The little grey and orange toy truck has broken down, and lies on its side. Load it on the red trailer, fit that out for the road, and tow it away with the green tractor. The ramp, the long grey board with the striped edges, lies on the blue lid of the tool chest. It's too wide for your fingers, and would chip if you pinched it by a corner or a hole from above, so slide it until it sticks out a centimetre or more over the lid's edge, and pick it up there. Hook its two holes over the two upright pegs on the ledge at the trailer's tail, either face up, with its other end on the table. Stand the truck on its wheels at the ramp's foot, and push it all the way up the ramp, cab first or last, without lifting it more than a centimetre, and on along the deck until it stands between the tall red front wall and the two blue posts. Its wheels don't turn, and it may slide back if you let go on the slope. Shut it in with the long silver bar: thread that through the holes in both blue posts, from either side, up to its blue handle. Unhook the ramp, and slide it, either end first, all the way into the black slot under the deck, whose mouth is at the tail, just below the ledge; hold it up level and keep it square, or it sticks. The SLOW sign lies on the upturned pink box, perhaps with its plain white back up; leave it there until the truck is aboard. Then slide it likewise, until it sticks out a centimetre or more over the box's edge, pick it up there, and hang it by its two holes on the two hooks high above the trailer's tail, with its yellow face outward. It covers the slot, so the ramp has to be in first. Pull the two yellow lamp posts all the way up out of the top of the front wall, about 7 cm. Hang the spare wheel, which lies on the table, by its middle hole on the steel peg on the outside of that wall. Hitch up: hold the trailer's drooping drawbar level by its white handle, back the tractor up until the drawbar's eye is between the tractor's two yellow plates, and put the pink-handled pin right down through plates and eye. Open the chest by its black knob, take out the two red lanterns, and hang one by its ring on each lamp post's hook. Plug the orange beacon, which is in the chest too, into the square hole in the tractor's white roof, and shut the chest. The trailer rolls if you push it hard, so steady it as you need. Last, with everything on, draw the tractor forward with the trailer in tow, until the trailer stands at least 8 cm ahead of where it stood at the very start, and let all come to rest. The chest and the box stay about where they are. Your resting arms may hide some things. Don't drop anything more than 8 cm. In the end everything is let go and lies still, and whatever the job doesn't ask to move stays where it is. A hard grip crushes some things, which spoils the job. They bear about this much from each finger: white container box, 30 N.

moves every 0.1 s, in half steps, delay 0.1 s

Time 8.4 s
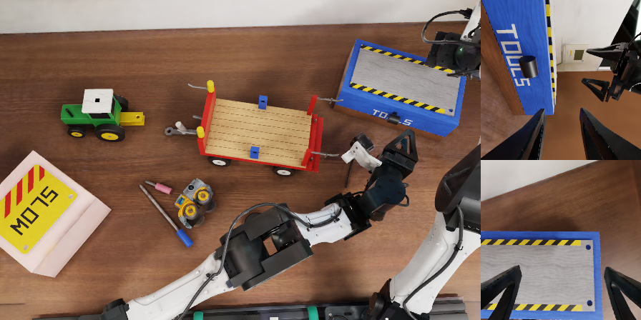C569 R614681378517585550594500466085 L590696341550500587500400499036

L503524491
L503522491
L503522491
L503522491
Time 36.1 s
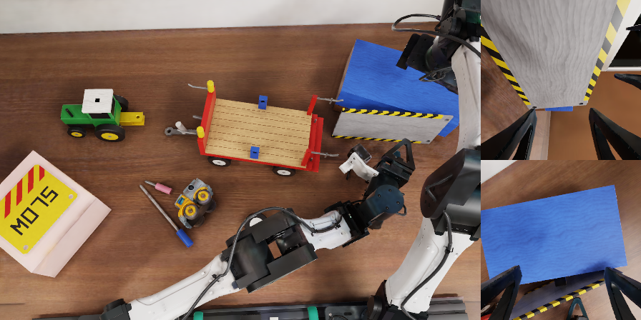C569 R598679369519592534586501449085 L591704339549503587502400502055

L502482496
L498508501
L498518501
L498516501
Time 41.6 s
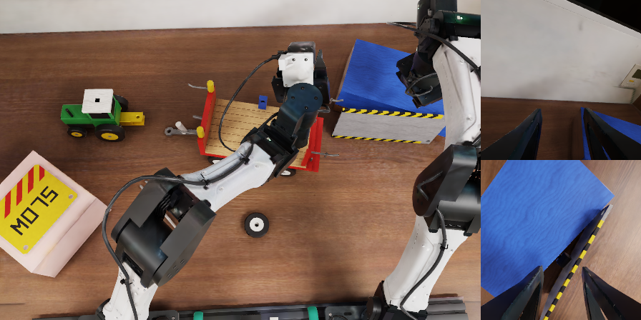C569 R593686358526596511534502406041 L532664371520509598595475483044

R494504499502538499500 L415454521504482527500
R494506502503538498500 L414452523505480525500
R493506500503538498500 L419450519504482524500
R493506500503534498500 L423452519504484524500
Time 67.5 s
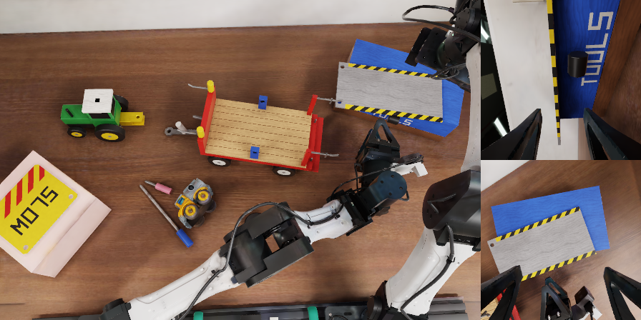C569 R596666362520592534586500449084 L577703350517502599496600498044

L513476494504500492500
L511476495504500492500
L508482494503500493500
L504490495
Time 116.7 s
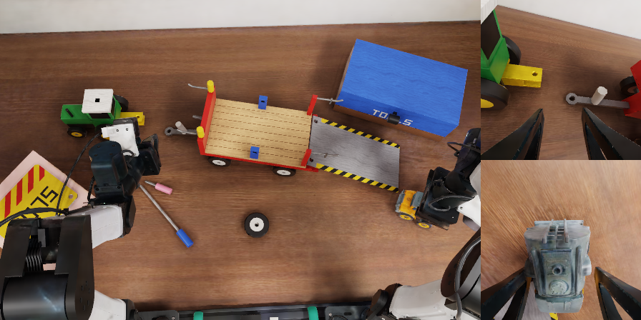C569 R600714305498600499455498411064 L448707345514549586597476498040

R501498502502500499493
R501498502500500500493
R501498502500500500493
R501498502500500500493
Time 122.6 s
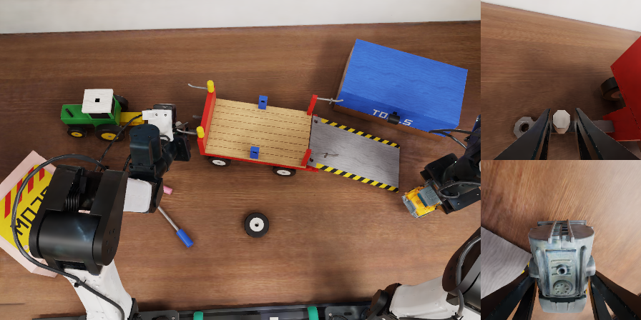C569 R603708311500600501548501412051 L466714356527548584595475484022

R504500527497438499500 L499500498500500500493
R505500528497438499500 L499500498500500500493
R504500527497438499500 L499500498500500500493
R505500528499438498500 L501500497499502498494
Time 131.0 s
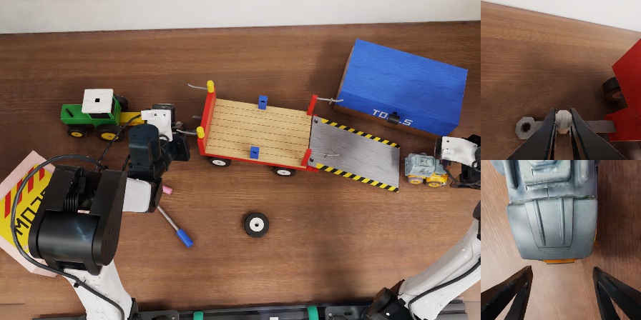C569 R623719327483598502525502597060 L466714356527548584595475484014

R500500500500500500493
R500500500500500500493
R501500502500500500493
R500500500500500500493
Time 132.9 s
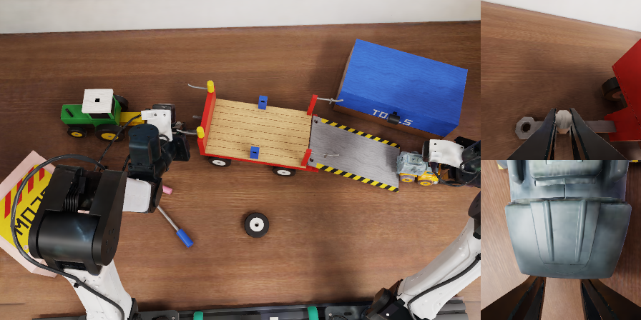C569 R616722327481598499519504598035 L466714356527548584595475484014

R445478511
R442482511
R434482513506504501500
R427480514507504503500
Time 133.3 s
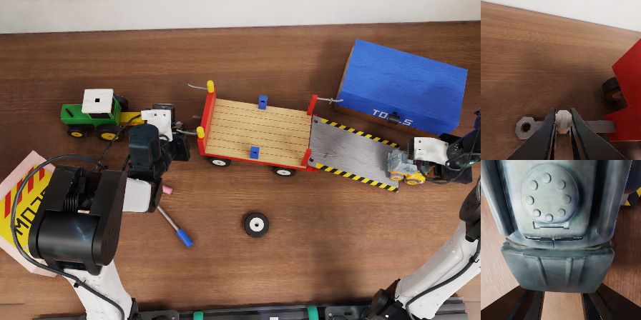C569 R608721329482598499517504599035 L466714356527548584595475484014

R422474514507504507500
R417472513505504511500
R411472512504504517500
R410470513505504518500
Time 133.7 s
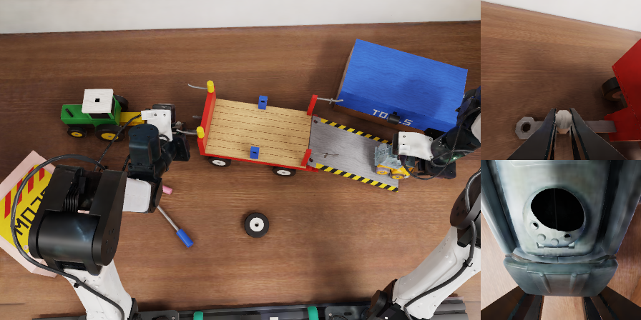C569 R598718332480598502517501599035 L466714356527548584595475484014

R407468510504504519500
R408466507504504519500
R408464507504504519500
R412462507505506518500
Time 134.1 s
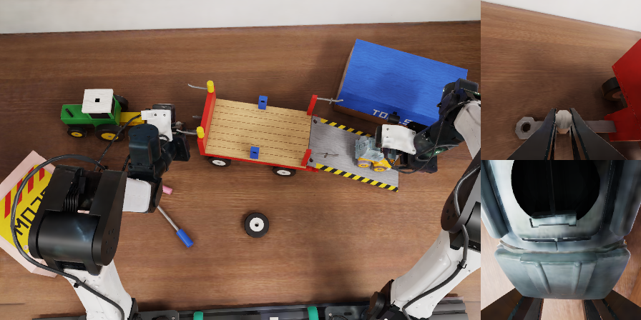C569 R586716334472596503516502599035 L466714356527548584595475484014

R414460508505506518500
R414458508505506518500
R414460508505504514500
R414458505502504511500
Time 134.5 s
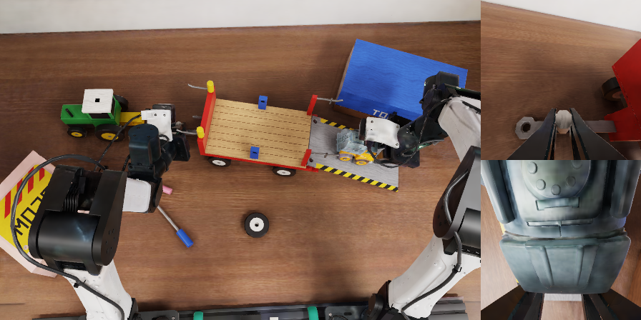C569 R575712337466594505517501599035 L466714356527548584595475484014

R417456506503504508500
R418456508503506505500
R423450511503506505500
R425444515505506504500
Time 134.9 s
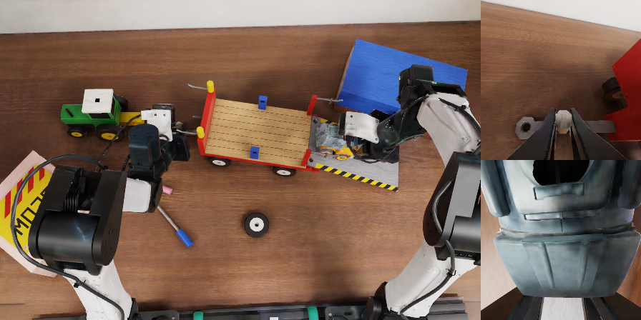C569 R563709337465593503516503599035 L466714356527548584595475484014

R429438520507506503500
R430432521508506502500
R427436521509506503500
R427442521509506503500
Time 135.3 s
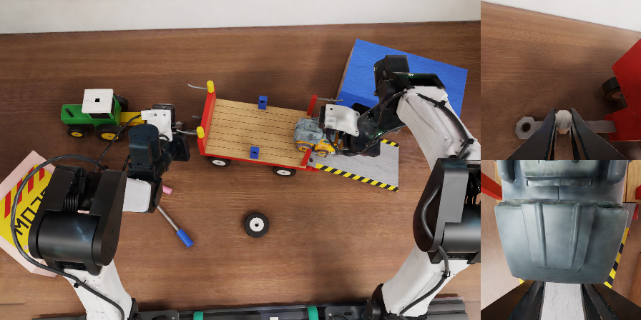C569 R552703340464593503516503599035 L466714356527548584595475484014

R425454517507508503500
R423462519507508503500
R423470519506508501500
R424476520506506501500
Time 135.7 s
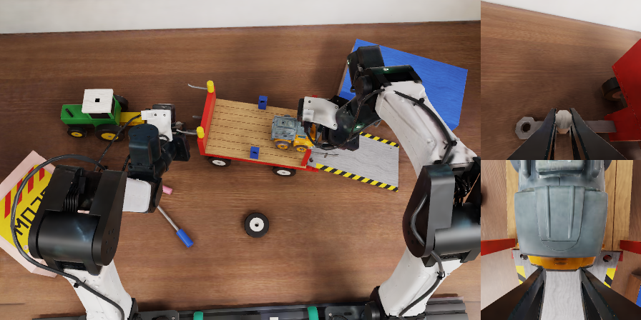C569 R540699341464593504516502599035 L466714356527548584595475484014

R425484522506506501500
R427494521503506501500
R430498519499508498500
R433498519499508498500
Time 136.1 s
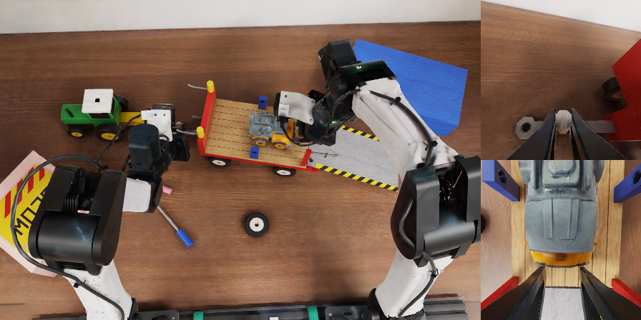C569 R529698343463593505516501599035 L466714356527548584595475484014

R438496518502508499500
R442496518502506499500
R461496514502506499500
R466496514
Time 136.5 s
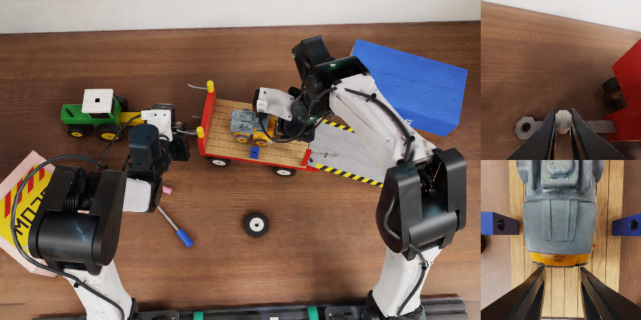C569 R519698345463593505516501599035 L466714356527548584595475484014

R467496513
R463496513
R471498508
R476498507
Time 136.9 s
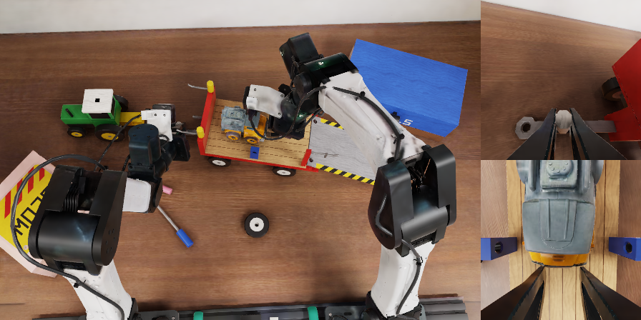C569 R515698346463593505517501598035 L466714356527548584595475484014

R477496509
R475496510
R474498508
R476498507
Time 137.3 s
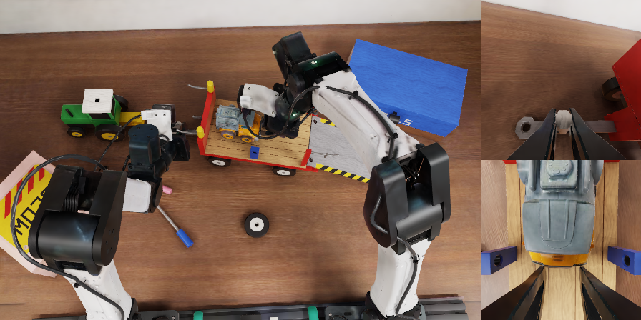C569 R513698347463593506518501598035 L466714356527548584595475484014

R477498506
R482498502
R488498503
R491498504
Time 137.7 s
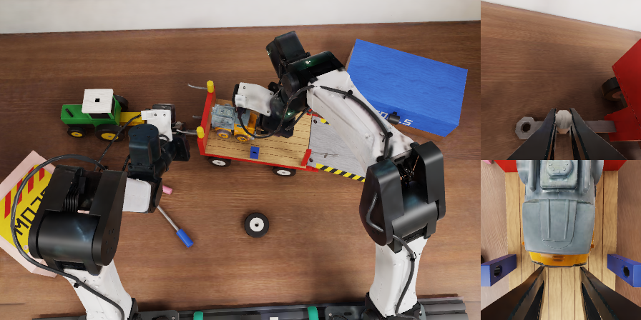C569 R511698347463593506518501598035 L466714356527548584595475484014

R491498504
R491498504
R492498503
R494498502
R497500502
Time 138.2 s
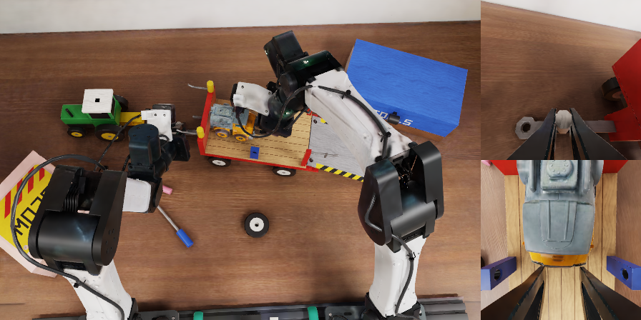C569 R510698348464593506518500598035 L466714356527548584595475484014

hold
hold
hold
hold
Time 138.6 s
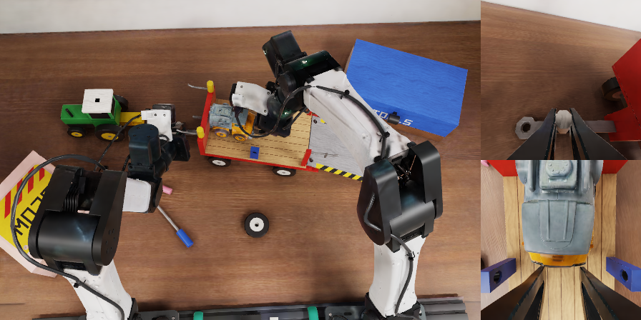C569 R510698348464593507519500598035 L466714356527548584595475484014

hold
R494500499
R492500498
R489500498500496500500
R487500499
R490500500
R490500500
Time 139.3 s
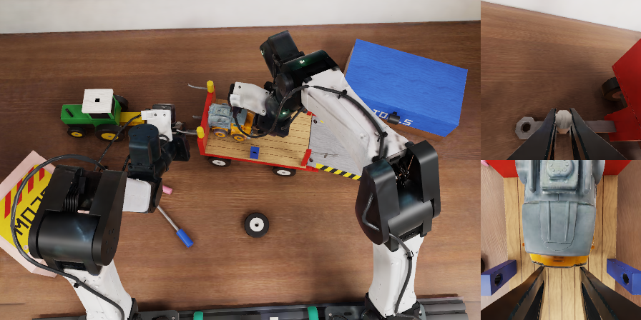C569 R509698348465594506519500598035 L466714356527548584595475484014

R489500498
R490500500
R491500497
R489500498
R491500497
R491500497
R491500497
R492500498
R492500498
R492500498
R502500496 L500500500500500500526
R511498495 L500500500500500500526
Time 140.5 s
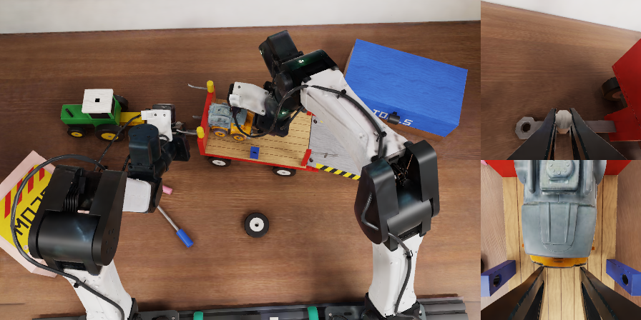C569 R509698348465594507518500598035 L466714356527548584595475484020

R514492493 L493486483501498502514
R520486491 L485474464
R525464490 L469460451
R529444490 L457452452508496502500
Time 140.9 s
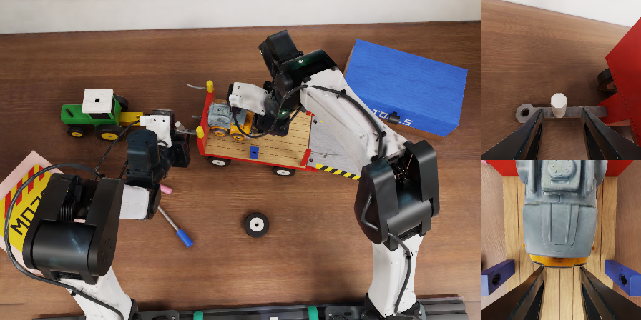C569 R509698347465594505516501599035 L466712350528549583595474483039

R531428496 L438454462512494504500
R534422504508506502500 L423460473515492504500
R537430504509508499500 L427468482515494507500
R533438495508510497504 L434458489517494508500
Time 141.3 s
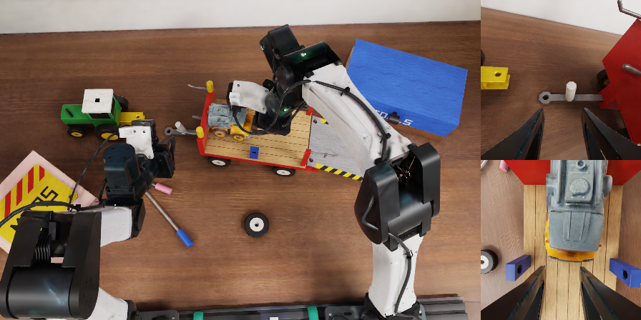C569 R508693345464593501514504599035 L456706344525545586596474486039

R527440489509514499500 L437444492522492507500
R522444483508518497500 L432434496523490506500
R521454481507516495500 L447450500518492505500
R515472468502520492500 L455446504516490506500
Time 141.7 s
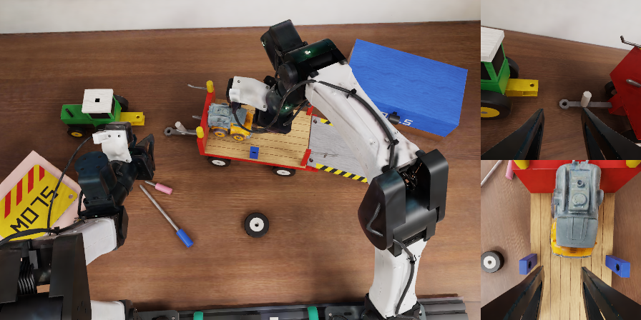C569 R507686343462592504516502599039 L445697342519535592597476489039

R511488459499524488500 L457438508518486505500
R505492451499528488500 L449422511522482507500
R512488460500526490500 L455438512518482505500
R512484458500530490500 L450436515517480503500
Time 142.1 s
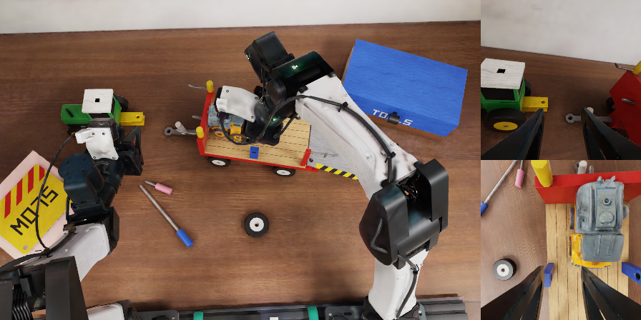C569 R501687336464593504521504598039 L441687342515526595597479490039

R510488454501534487500 L443428519518476502500
R502490443500536486500 L435408522523472501500
R508490456501532487500 L442414525521474503500
R510492457501536487500 L439410525521474503500
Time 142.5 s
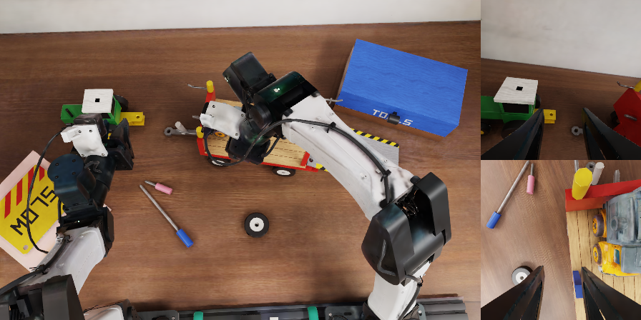C569 R496687328467594505528505596039 L437680343509520598598480495039

R507496454501540487500 L435410522523472501500
R501496448501540487500 L435404522524472503500
R497502446501540487500 L449426518518478502500
R501508451502542489500 L461448514514484503500
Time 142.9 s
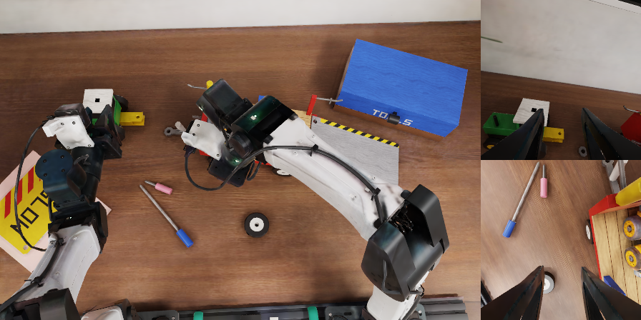C569 R489689317471596506539506592039 L431669345500511599598480503039

R503512454504542488500 L469464511508488502500
R503516454504544488500 L472468512508488502500
R501518456504544488500 L473468511508488502500
R501524456504544488500 L473468511508490502500
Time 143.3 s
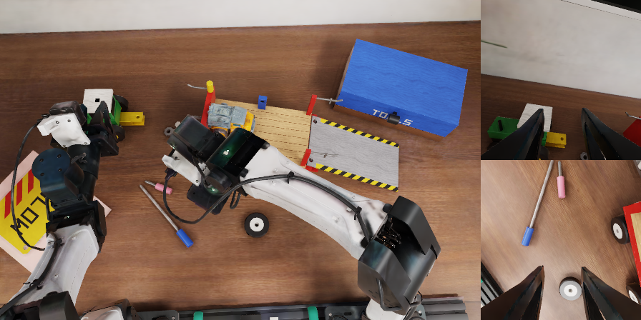C569 R482693306475597507548507587039 L430668345498510599598480504039

R515516480505536489500 L478474510506492501500
R515524483504536488500 L487484506503494501500
R509532482504538485500 L495496503
R502540472503536483500 L498504501
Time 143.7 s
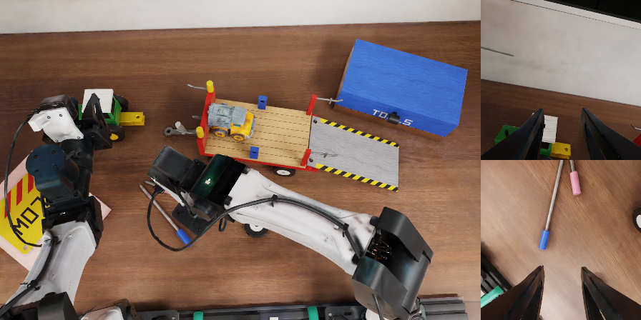C569 R476695297477597509559507580039 L427664346494507600598481508039

R507542478501534484500 L501504502
R512532492505532487500 L501504502
R514522503507530488500
R513518505508526490500 L503504501
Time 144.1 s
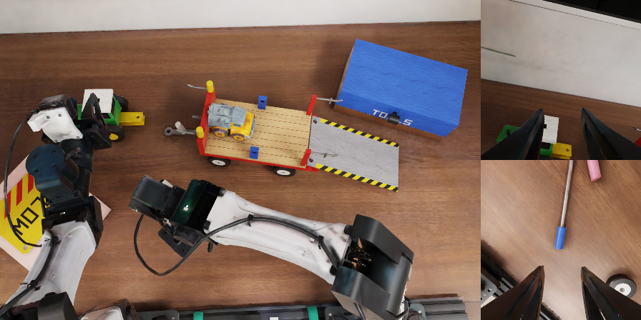C569 R473700289482598508566506575039 L427664346493507600598481508039

R514514510508522490500 L503504501
R515508514509520492500 L503504501
R512506518510518493500
R511502519510518493500
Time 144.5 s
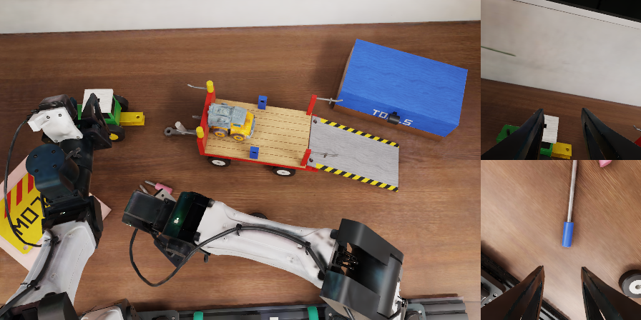C569 R472704285485599507570505571039 L427664346493507600598481508039

R511502519511518495500
R509500520511516495500
R511498524511514495500
R515498529511514495500
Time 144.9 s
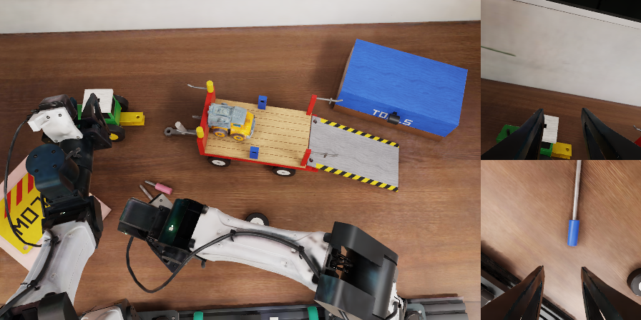C569 R471705283486599507572505569039 L427664346493507600598481508039

R517494532511512495500
R517492532511512495500
R517492532511510495500
R520494533511510495500
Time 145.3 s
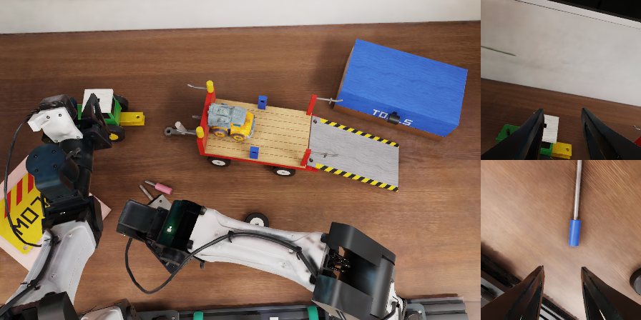C569 R470705283486599507573505568039 L427664346493507600598481508039

R518494529511508495500
R514494524508506497500
R510496515504504499500
R507496510
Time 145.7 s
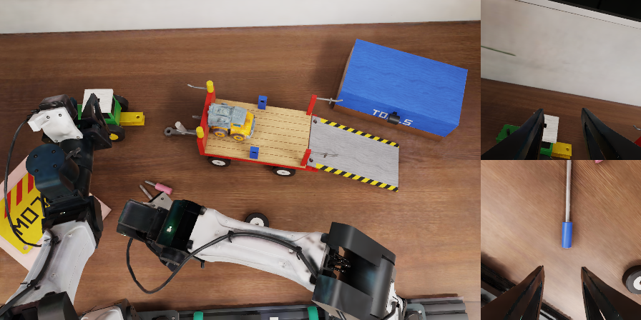C569 R472705286489599512574501567039 L427664346493507600598481508039

R506496505
R504496502
R502496499
R503496498
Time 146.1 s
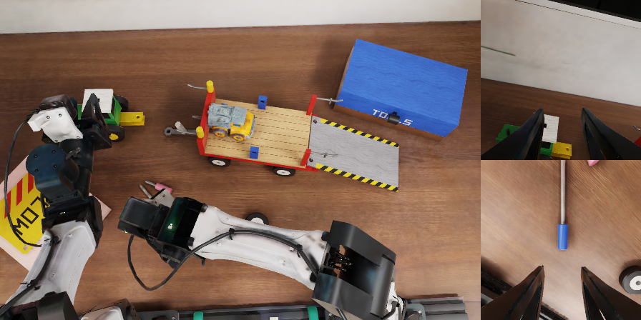C569 R472705287489599513575500566039 L427664346493507599598481508039

R502496496
R502496496
R502496496
hold
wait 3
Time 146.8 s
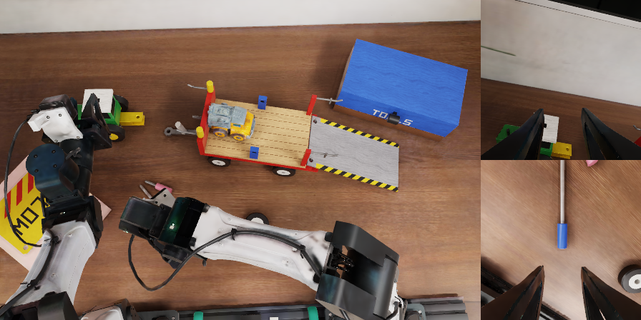C569 R472704287489599513575500566039 L427664346493507599598481508039

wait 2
R493530505
R488554511
R495562511
R501574509498500489500
R503582508497498488500
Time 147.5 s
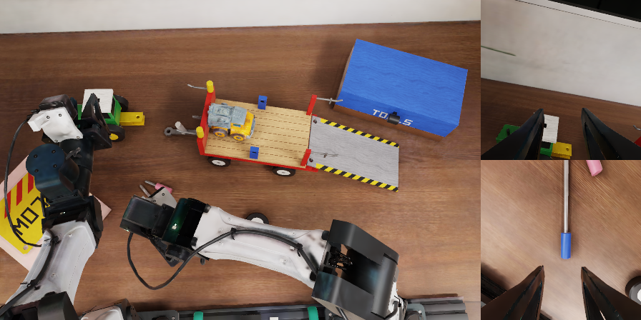C569 R470707288484598514576503565039 L427664346493507599598481508039

R503582505497498488500
R508570504497498488500
R507560503497498488500
R507556503498498489500
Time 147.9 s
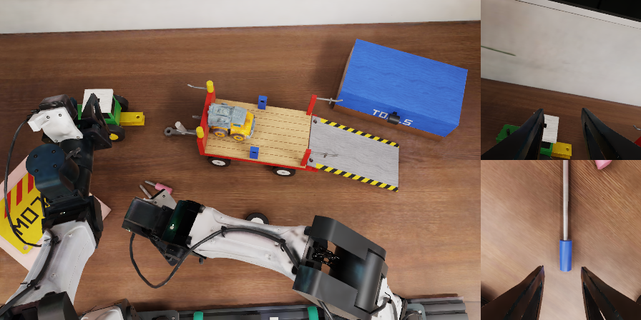C569 R469715289485598514576502565039 L427664346493507599598481508039

R507556503498498489500
R508556502498498489500
R508556502498498489500
R509556503498498489500
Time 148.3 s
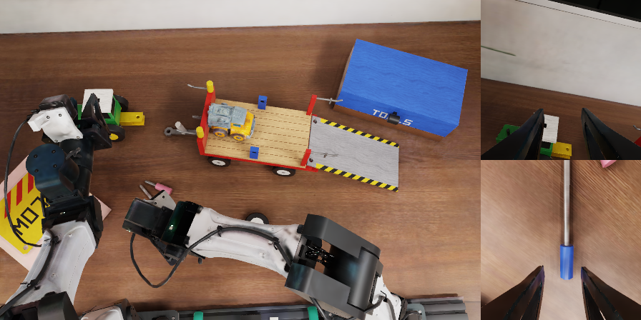C569 R468718290484598514576503565039 L427664346493507599598481508039

R511552502497498488500
R513546501497498488500
R510542500498498489500
R509536499496498491500
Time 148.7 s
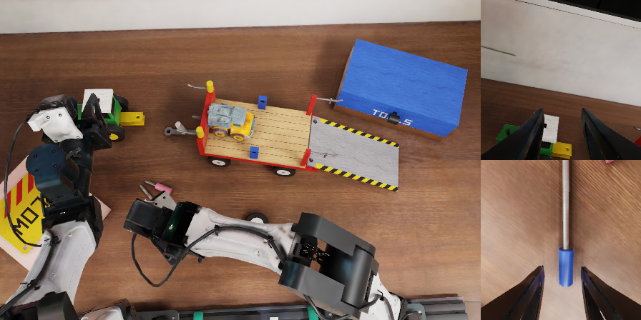C569 R468719290485598514576502565039 L427664346493507599598481508039

R510536500496498491500
R509536499496498491461
R509536499498496489461
R506530498497498492486
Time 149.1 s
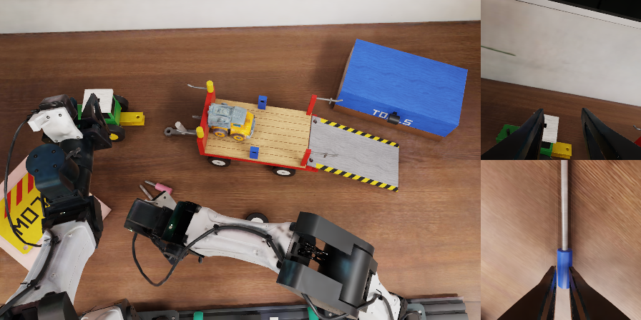C569 R468720290486598514576502565000 L427664346493507599598481508039

R509530499497498492500
R509530499497498492500
R511530498497498492500
R509530496497498492500
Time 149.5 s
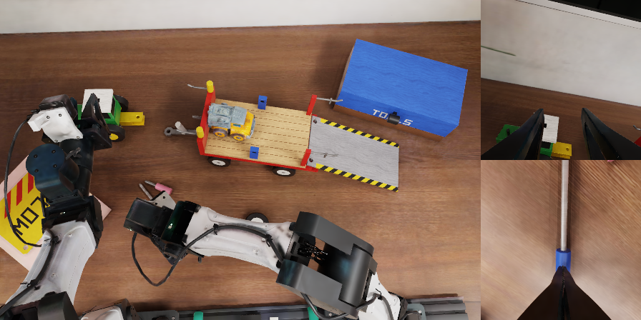C569 R468720290486598514576502565000 L427664346493507599598481508039

R509530496497500492500
R509530496497500492500
R511530498497500492500
R511530498497500492500
R511530498497500492500
R509530496497500492500
R509530496497500492500
R511530498497500492540
R511530498497498492540
R511530498497498492523
